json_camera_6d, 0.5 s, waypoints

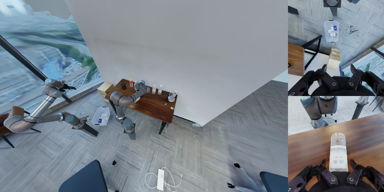R -97 32 1407, -26 81 52, -73 -52 44, 88. L -1074 -104 1227, 4 20 98, -100 -4 5, 87. Camera 1125, 0 -65 -76
{"right": {"position": [-0.097, 0.032, 1.407], "rotation": [-0.632, 0.262, -0.729, -0.728, -0.522, 0.444], "gripper": 0.088}, "left": {"position": [-1.074, -0.104, 1.227], "rotation": [-0.045, 0.979, -0.201, -0.998, -0.036, 0.048], "gripper": 0.087}}

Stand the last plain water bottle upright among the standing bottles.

{"right": {"position": [-0.098, 0.037, 1.413], "rotation": [-0.632, 0.260, -0.731, -0.729, -0.521, 0.445], "gripper": 0.083}, "left": {"position": [-1.074, -0.104, 1.227], "rotation": [-0.045, 0.979, -0.201, -0.998, -0.036, 0.048], "gripper": 0.087}}
